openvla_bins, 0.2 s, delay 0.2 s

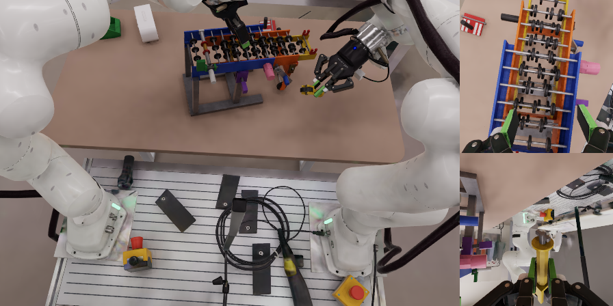R 247 -181 975, -70 67 24, 59 73 -35, 14. L 26 -330 956, 32 35 88, 44 77 -46, 77. Camera 1010, 1 -40 -92

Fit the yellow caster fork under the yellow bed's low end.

134 123 130 165 91 122 1 95 103 143 120 109 99 254
